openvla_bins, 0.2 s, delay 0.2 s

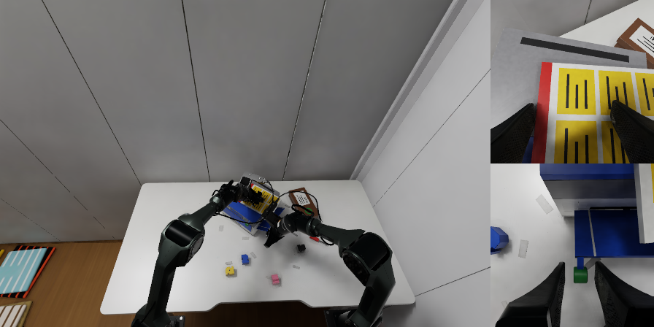R 108 299 948, -29 47 83, 62 -57 54, 31. L 32 137 1012, 38 13 92, 87 29 -40, 75. Camera 985, 2 -67 -74

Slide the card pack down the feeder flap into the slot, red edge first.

141 110 123 157 125 105 82 109 144 95 145 130 122 192
